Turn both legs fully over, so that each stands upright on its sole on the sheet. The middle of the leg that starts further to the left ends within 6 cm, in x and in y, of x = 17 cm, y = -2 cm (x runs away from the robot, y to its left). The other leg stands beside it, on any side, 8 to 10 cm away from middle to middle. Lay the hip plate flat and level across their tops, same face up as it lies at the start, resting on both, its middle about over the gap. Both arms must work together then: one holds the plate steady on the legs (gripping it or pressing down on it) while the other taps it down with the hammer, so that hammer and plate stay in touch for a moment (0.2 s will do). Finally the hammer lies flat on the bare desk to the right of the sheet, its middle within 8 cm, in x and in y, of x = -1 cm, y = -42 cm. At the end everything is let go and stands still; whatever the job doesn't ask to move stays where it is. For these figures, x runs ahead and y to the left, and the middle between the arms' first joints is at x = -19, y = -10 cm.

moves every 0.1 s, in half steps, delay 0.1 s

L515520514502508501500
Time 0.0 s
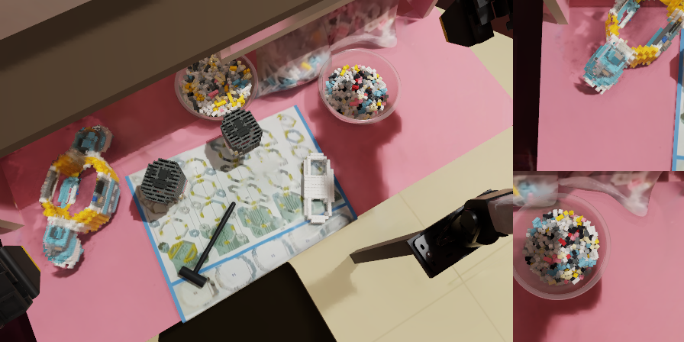C574 R576607338476588540588502548094 L422607248475588540586502550094

L529538528504514500500
L544550538509522500500
L550548538513526502500
L548538533513524500500
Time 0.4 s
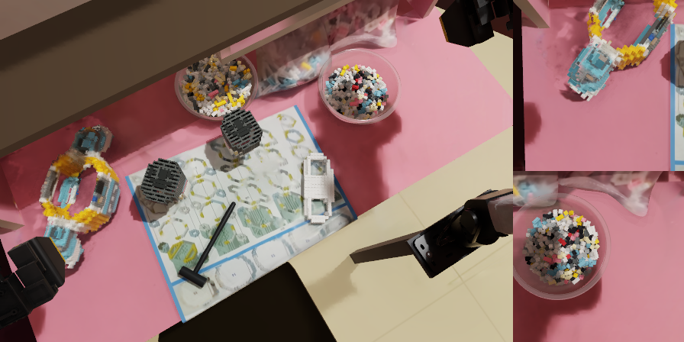C574 R576607338476588540588502548094 L426615253478588543590502543094

L549538536513528500500
L551542541515532501500
L547536535513532500500
L550538534513536500500
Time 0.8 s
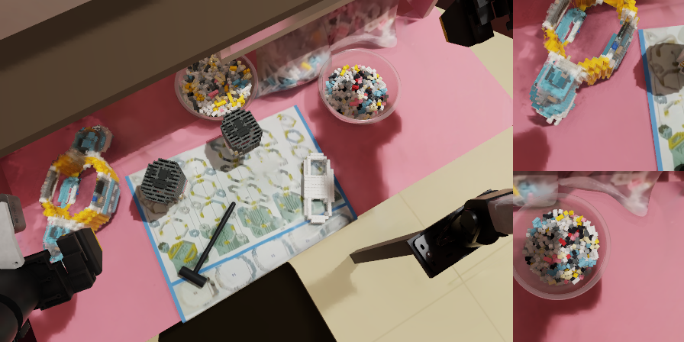C574 R576607338476588540588502548094 L433624259484585551595500531094

L552540539517540502500
L548532533515536501500
L551536532513536500500
L552536539517538502500
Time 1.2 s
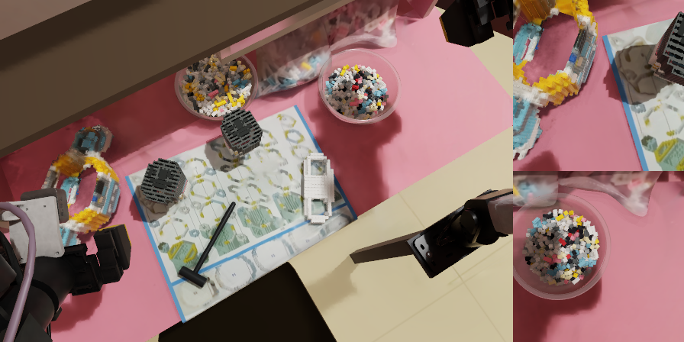C574 R576607338476588540588502548094 L439633266493581559599499513094

L550534534513536500500
L553538533511536501500
L551536537513534502500
L548540533511532501500
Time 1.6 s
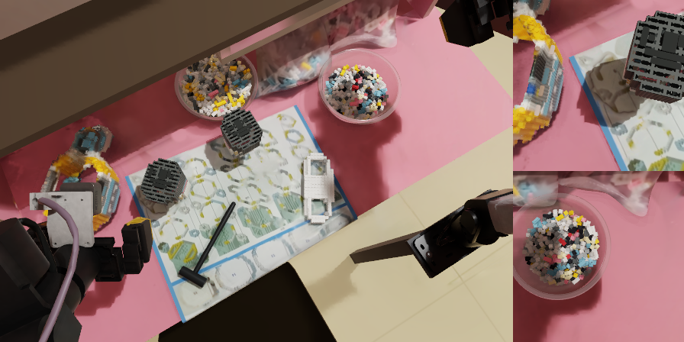C574 R576607338476588540588502548094 L446639271501577564600499498094

L543540526507528499500
L536532522507524499500
L532524521505520498500
L527518518505518498500
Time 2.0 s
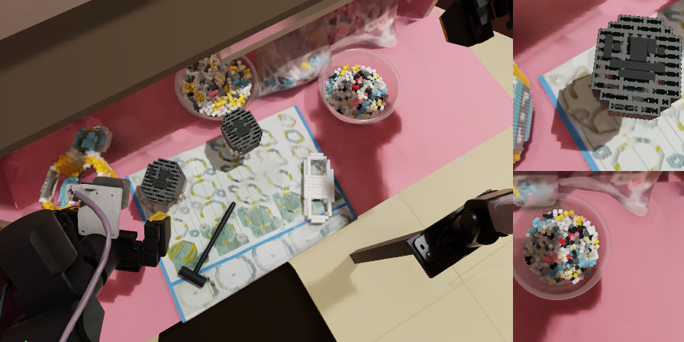C574 R576607338476588540588502548094 L451645276509574566599500487094

L521510513504514500500
L520508510504512500500
L519508512504510500500
L519510512503510499500
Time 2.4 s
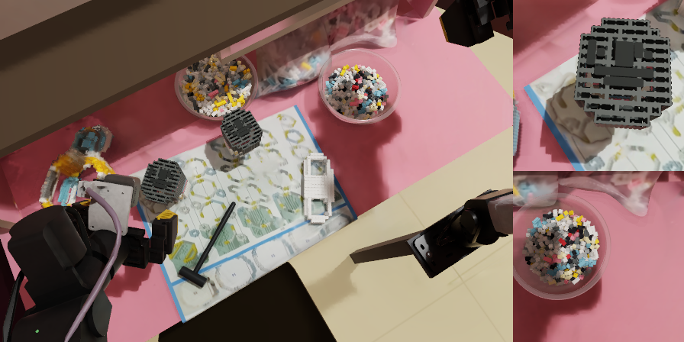C574 R576607338476588540588502548094 L453648278512573567598500482094

L519512512503510499500
L519512512503510499500
L516508508503510499500
L513504504503508499500
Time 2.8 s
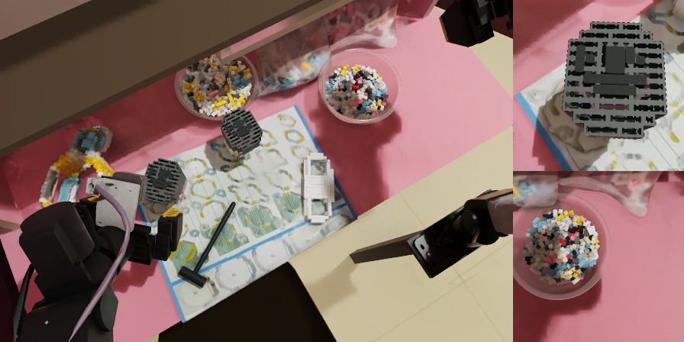C574 R576607338476588540588502548094 L455650279514573567598500480094

L511500505503506499500
L509498504503506499500
L509498504503506499500
L509498504503506499500
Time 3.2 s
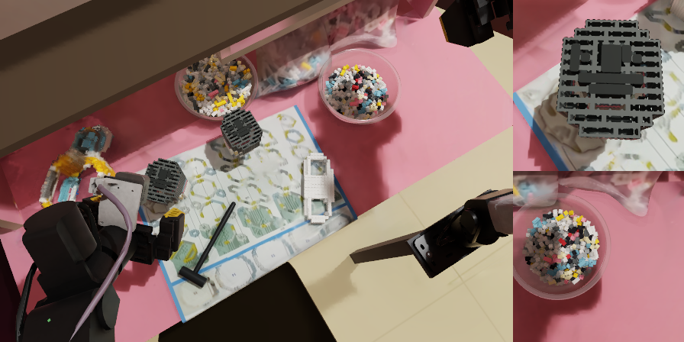C574 R576607338476588540588502548094 L455650279514573567598500479094

L507498504503506499500
L505500503
hold
hold
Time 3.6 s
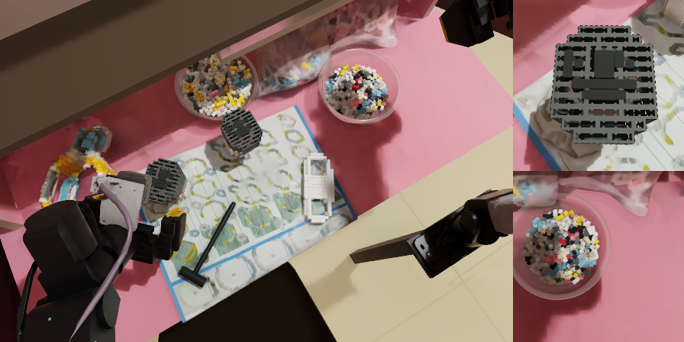C574 R576607338476588540588502548094 L456650280516572567597500477094

hold
L506516523
L511530541
L511538541
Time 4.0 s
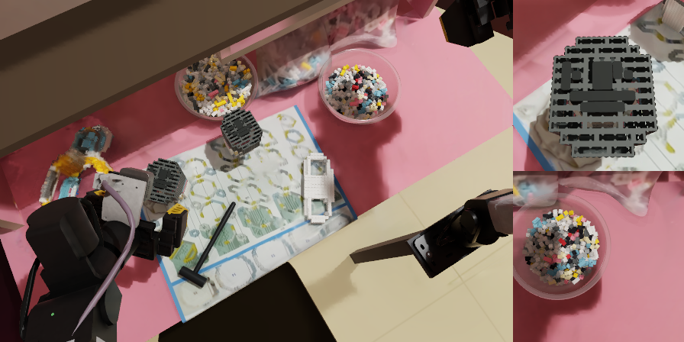C574 R576607338476588540588502548094 L457651282517571568597501474094

L504538531496494500500
L497530528497492501500
L497526523497492501500
L496526518496492500500
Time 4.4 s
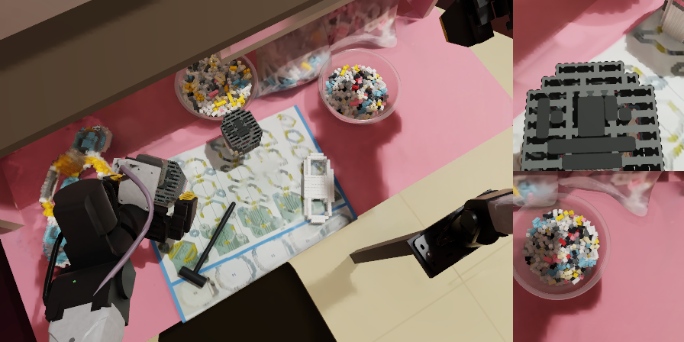C574 R576607338476588540588502548094 L460656289519571568596501472094

L495518511496492500500
L493512510497492501500
L494510513498492499500
L493512514498492499500
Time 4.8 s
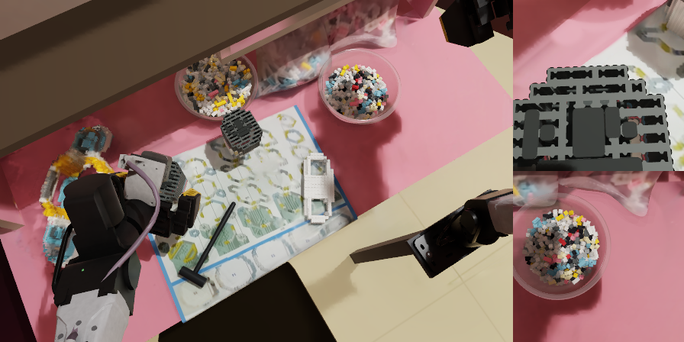C574 R576607338476588540588502548094 L460660291519572567596501473094

L494512513497492501500
L495510515499492502500
L494504513500492500500
L491502509500492500500
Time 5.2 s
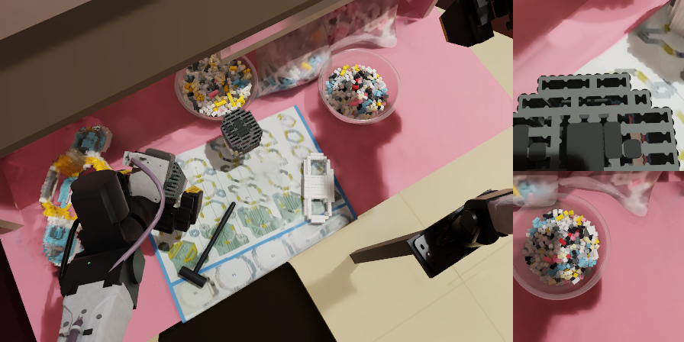C574 R576607338476588540588502548094 L461662292519572567596500473094

L490498506500492500500
L489498504499494502500
L489498504499494502500
L489498504499494502500
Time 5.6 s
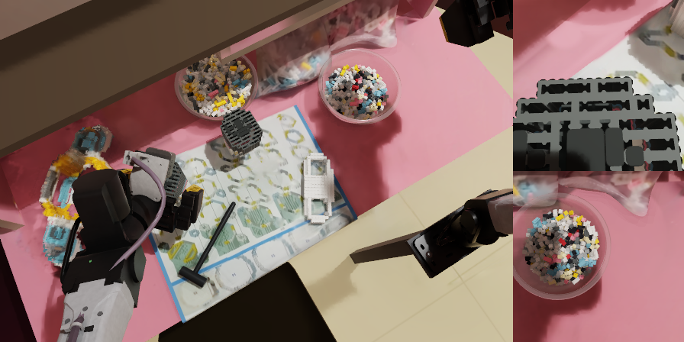C574 R576607338476588540588502548094 L461662293518572567596500473094

L491498504500494500500
L494496504
L496496504
L496494504
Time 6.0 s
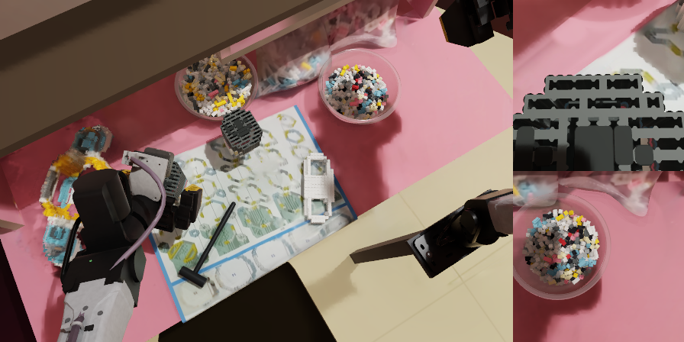C574 R576607338476588540588502548094 L460663293517572567597500475094

L496494503
L498494504
L500494504
L501494503
L498494504
L498494504
L501494503
R484508483496502509500 L501494503500500500460
R466516465491506518500 L501494503500500500460
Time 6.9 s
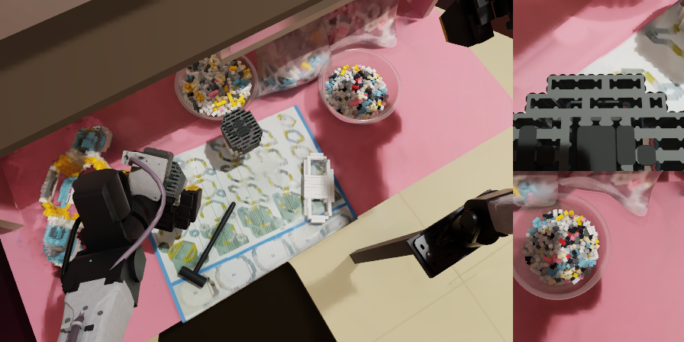C574 R576608338476588540588502548094 L460663293517572567597500475083

R451518451487508527500 L499496502500500500472
R442510446487512536500 L500500500500500500483
R442508446484514541500 L500500500500500500483
R442510446480516544500 L500500500500500500483
